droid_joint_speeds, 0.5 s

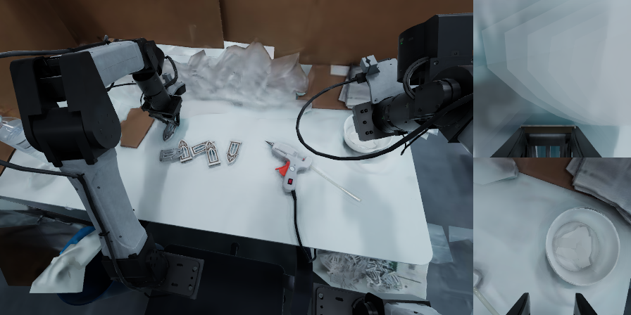R joints 9 83 69 -45 5 -13, 360 -191 168, 51 -1 -86, 30 -94 19, 31. L joints 12 128 99 -62 0 17, 410 322 17, -2 -1 -100, -8 -100 1, 31. Camera 55 -1 556, 42 16 -89, 18 -98 -9

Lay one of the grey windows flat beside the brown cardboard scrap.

[0.00, 0.00, 0.00, 0.00, 0.00, 0.00, 0.67, 0.00, 0.00, 0.00, 0.00, 0.00, 0.00, 0.79]
